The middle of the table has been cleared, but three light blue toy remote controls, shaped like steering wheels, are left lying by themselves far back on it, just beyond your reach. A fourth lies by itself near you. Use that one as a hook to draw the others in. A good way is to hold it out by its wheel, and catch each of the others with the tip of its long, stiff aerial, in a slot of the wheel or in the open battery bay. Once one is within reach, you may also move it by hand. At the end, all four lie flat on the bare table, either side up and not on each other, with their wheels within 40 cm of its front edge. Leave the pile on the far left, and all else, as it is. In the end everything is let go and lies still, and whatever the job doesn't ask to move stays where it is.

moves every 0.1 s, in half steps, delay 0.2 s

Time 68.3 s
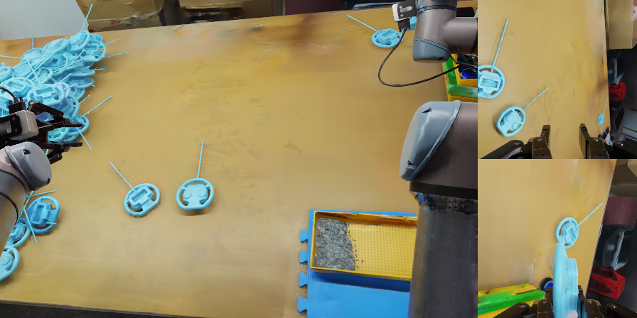C551 R608659487525570566492433574027 L393626378550564558528425559036

R498506502
R498504500
hold
hold
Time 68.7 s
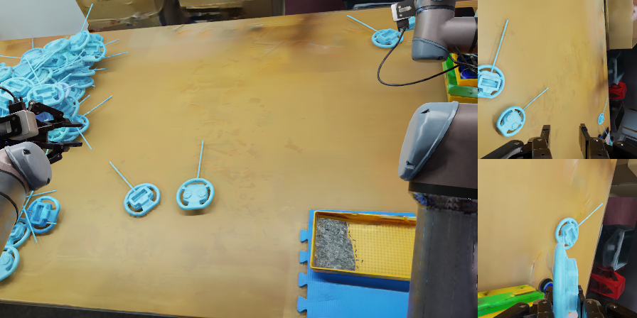C551 R607659488525571566492433574027 L393626378550564558528425559036

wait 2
R500506502
R501512506
R500522514
R499534520
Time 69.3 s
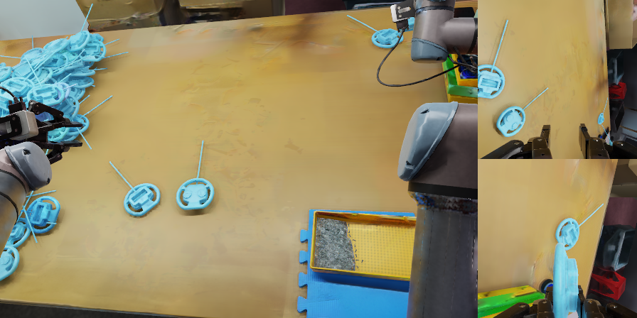C551 R607660488525571566492434574027 L393626378550564558528425559036

R498538525
R498540525
R498536523
R499530520
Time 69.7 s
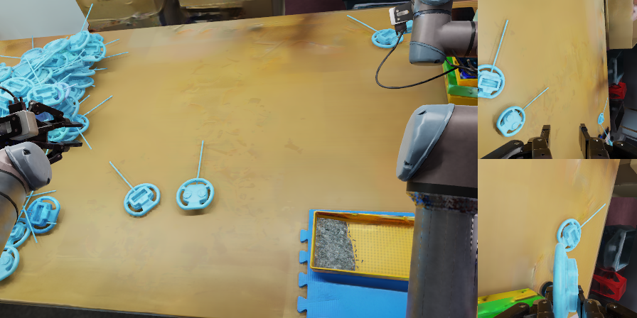C551 R607664490525571566492434574027 L393626378550564558528425559036

R498520514
R500512510
R490504500498502500490
R481496493496504501490
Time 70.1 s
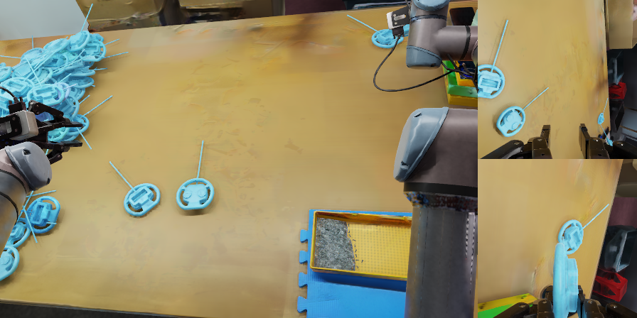C551 R607667492525571566492434574027 L393626378550564558528425559036

R460490478490508500490
R442482467486512498490
R428476457484514499490
R419474450484516499490
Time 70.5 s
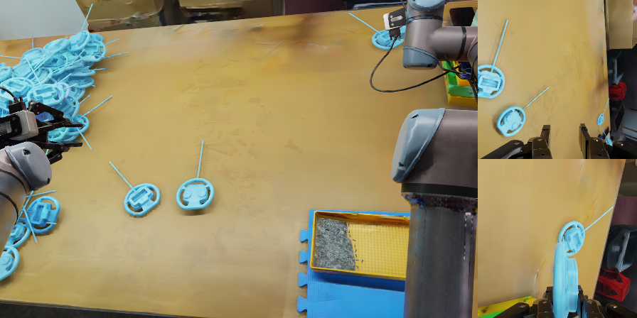C551 R604668491527573563493436576027 L393626378550564558528425559036

R404478434484520499490
R392480422486524500490
R375482403490530500490
R360486387492534499490
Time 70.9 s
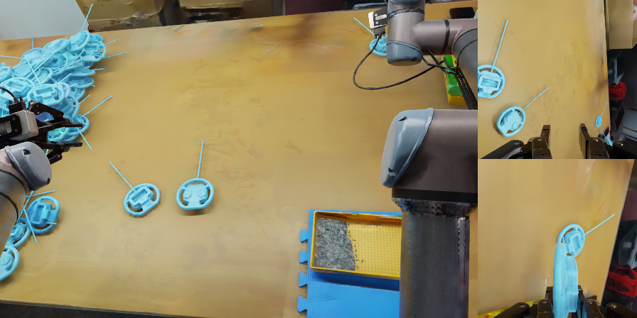C551 R593666484531577556499441581027 L393626378550564558528425559036

R350488374494536501490
R345490367496538501490
R342492364496538501490
R340492364496538501490
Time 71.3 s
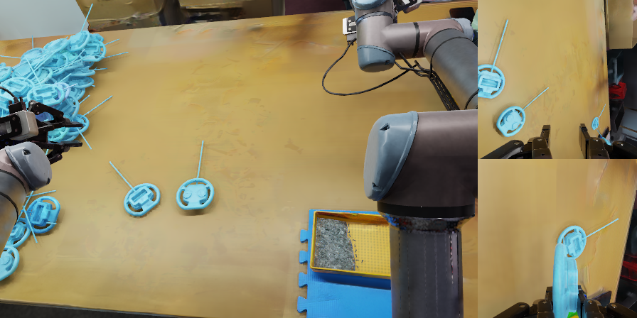C551 R576665471539579548511444582027 L393626378550564558528425559036

R343492359496532501490
R347492355496526501490
R354492349496518501490
R362492346496512501490
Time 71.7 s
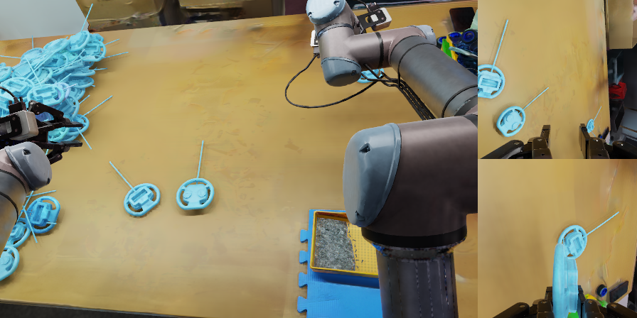C551 R557664454545580540523446581027 L393626378550564558528425559036

R365492344494506501490
R369490343494504501490
R369490343
R371492343494500501490
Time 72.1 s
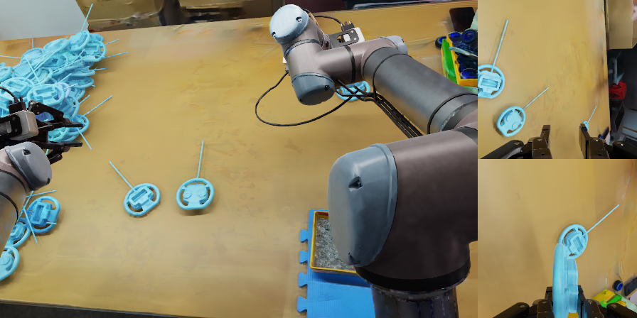C551 R540664436546581537527448581027 L393626378550564558528425559036

R371492343
R371492343494500501490
R371492343
R371492343494500503490
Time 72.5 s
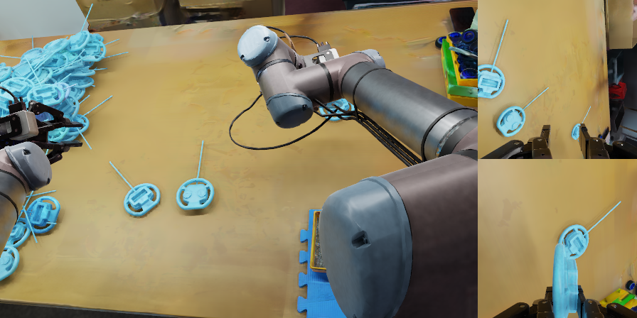C551 R524663417546582535528450582027 L393626378550564558528425559036

R371492343494500503490
R371492343494500503490
R371492343494500503490
R371492343494500503490
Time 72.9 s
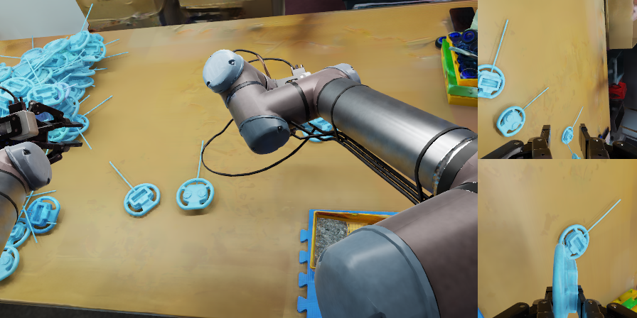C551 R508662398545583533528452583027 L393626378550564558528425559036

R371494343494500503490
R371494343494500501490
R371494343494500501490
R371494343494500501490
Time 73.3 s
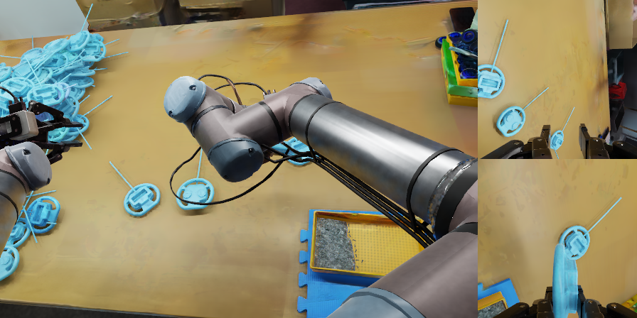C551 R493662380545584531529454584027 L393626378550564558528425559036

R378494350494500503490
R384494359494500503490
R399494377
R412494395
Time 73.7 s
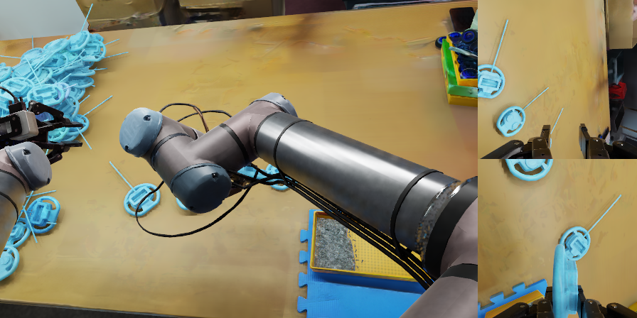C551 R478661361544585529529456585028 L393626378550564558528425559036

R432494420
R450496441
R468498463
R480498479
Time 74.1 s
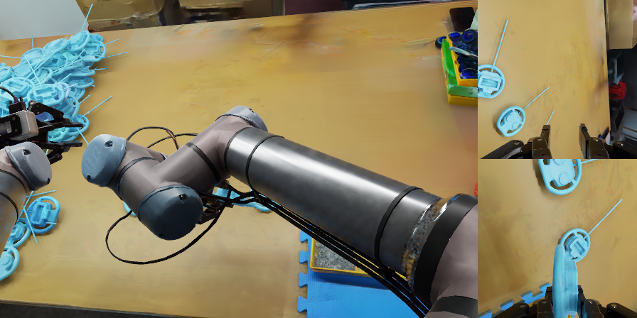C551 R468661349544585528529457586027 L393626378550564558528425559036

R490498489
R495498495
hold
hold
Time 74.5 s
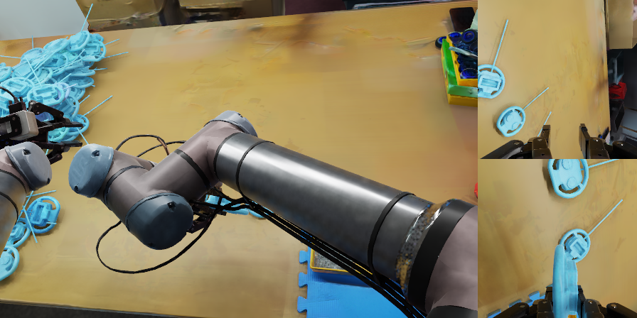C551 R466661347544585528529457586027 L393626378550564558528425559036

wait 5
R498490498
R497478496
R494452489
R489428484
R495412481
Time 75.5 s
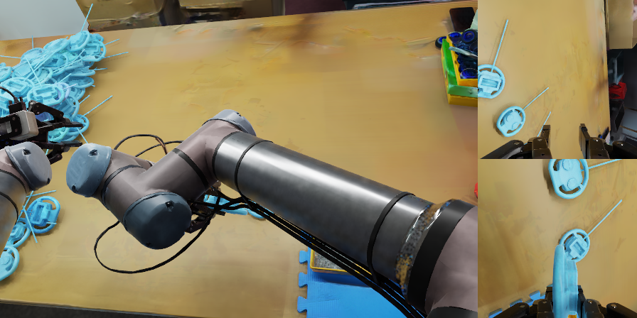C551 R465659346544586527529458586027 L393626378550564558528425559036

R499404482504498499490
R524422496514492500490 L511502502498494498500
R548438510522488498490 L521502507494490499500
R580460532534482497490 L555506515487476496500
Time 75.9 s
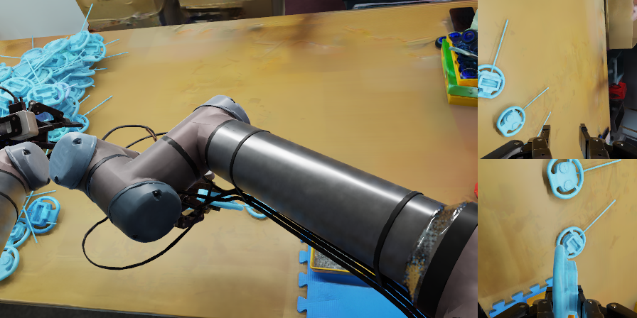C551 R465649344544585528529457585027 L393626378550564558528425559036

R607476547544478497490 L583506523481464495500
R627488560548476496490 L614510530473452494500
R637494567552476496490 L636512537468442493500
R638500567550478496490 L652512540464434492500
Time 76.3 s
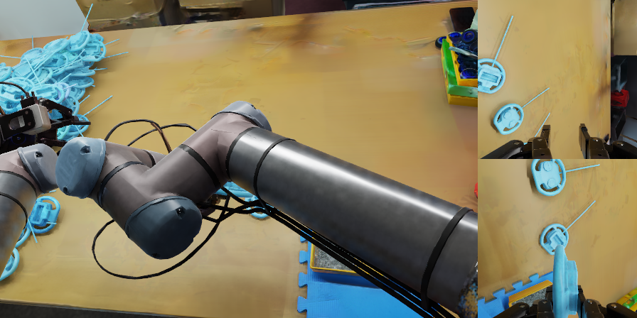C551 R474645349541580544522444580027 L400627380545568559521428567036

R637502567550478494490 L663512542462430492500
R632506566546480495490 L671512543462426492500
R628508564544480495490 L677514544460424492500
R624510565542482495490 L684510545460420492500
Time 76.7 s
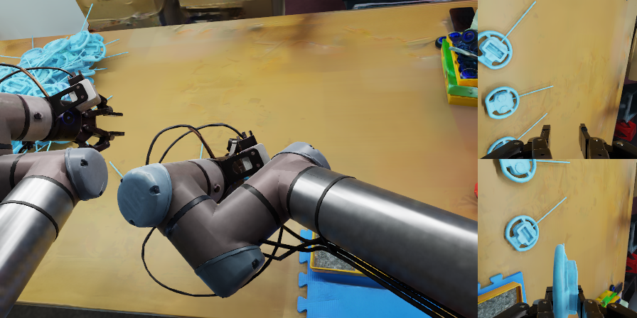C551 R490645358537568564513429569027 L418629385531576557498440580036

R620512566542482495490 L690512546458418491500
R621512570542482495490 L696514547456416491500
R619518572540482496490 L702514548454414491500
R624520577542482495490 L709516549454412491500
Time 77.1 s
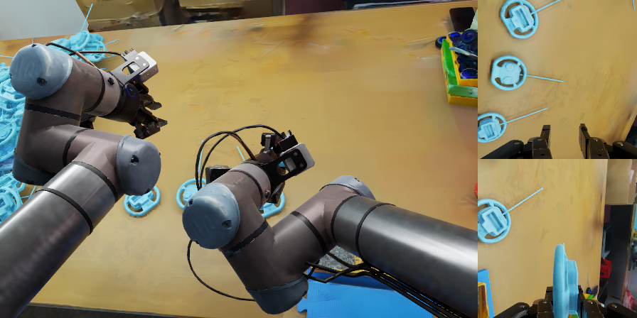C551 R504646366532555577507417556027 L440631391516585550468456584036

R627522583542482495490 L715516550452410492500
R628522587542480495490 L717518552450408492500
R628524589541480493490 L719520552450408492500
R615522583538482494490 L721520551450406492500
